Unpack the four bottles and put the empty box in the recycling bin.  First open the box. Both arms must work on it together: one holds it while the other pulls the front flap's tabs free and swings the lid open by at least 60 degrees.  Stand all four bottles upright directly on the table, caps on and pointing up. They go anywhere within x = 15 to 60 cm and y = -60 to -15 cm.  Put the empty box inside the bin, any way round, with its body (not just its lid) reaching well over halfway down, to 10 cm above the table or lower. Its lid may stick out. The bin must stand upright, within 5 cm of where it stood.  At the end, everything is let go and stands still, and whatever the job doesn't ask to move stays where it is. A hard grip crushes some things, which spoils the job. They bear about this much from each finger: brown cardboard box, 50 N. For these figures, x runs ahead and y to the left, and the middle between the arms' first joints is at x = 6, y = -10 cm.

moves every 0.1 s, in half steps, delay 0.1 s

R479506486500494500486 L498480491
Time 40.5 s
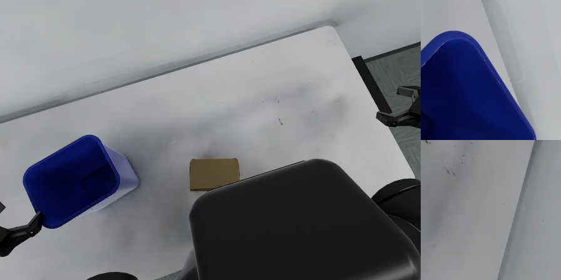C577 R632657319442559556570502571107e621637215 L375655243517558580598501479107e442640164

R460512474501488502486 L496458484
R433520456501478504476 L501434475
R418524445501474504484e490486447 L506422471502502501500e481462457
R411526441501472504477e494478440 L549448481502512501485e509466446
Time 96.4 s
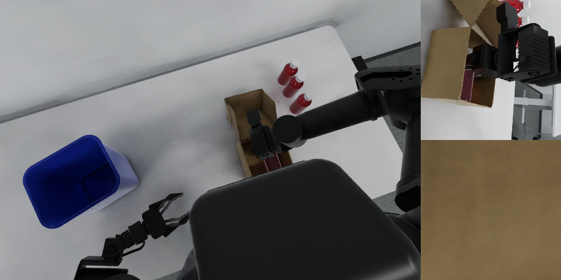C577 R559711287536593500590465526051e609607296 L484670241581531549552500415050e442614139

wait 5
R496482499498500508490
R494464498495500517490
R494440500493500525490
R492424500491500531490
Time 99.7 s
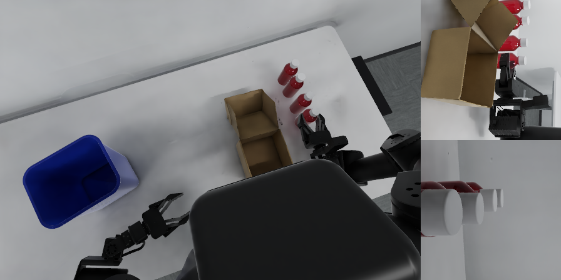C577 R595696322483511598598500517051e627627265 L484670241581531549552500415050e442614139

R501504498498498499521e511500482
R510504494499502498516
R504500499501500498505
hold
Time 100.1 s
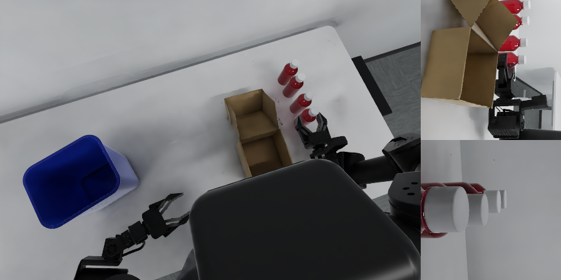C577 R595697321482511598598500518071e627627263 L484670241581531549552500415050e442614139

hold
hold
hold
hold
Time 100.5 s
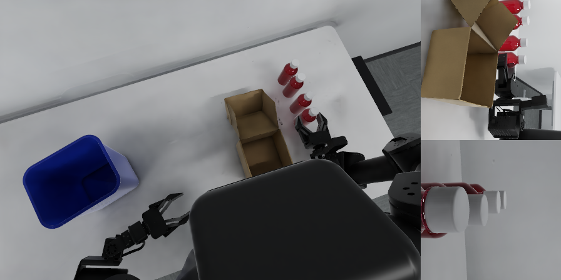C577 R594696322482511598598500518071e628627263 L484670241581531549552500415050e442614140

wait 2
R505492481 L513502504504510509500
R507486462 L526506510507522519500
R518474445 L542508520513536529500
R524462436e550464454 L553512525517544536500
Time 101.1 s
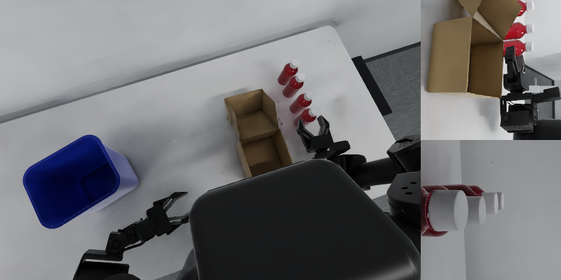C577 R596693315481511598598500519071e632624260 L489672242583541539539509408050e438618144

R535450441e560450450 L558508531518548538495
R547442445 L560506532518548538495
R539450459 L559506533519548537494
R527464472 L559506533519548537500
